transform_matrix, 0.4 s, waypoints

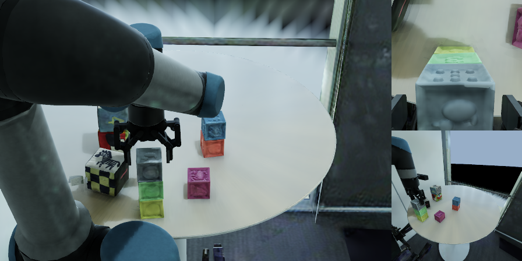R 366 29 153, 0 1 -100, 12 -99 -1, 75. Camera -562 -97 873, 82 2 -57, 3 -100 0
matrix: 0.993 0.122 -0.002 0.366 0.122 -0.992 0.006 0.029 -0.002 -0.006 -1.000 0.153; gripper: 0.075

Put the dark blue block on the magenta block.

matrix: 0.993 0.122 0.000 0.372 0.122 -0.993 0.007 0.026 0.001 -0.007 -1.000 0.179
